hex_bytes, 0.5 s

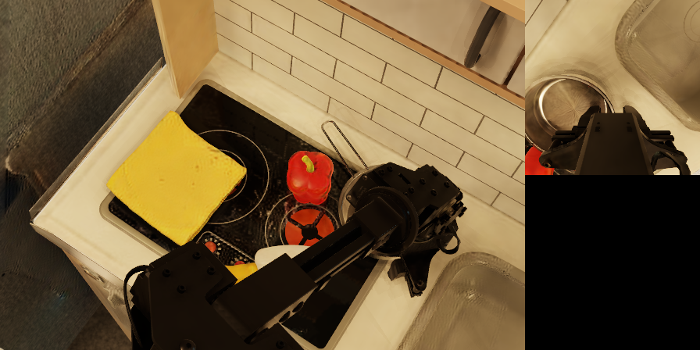R 132 744 237, 0 100 0, 18 0 -98, 26. Camera 765, 0 92 40, 100 0 0

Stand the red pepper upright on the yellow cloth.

7FC8096E97FC7FB7F081B
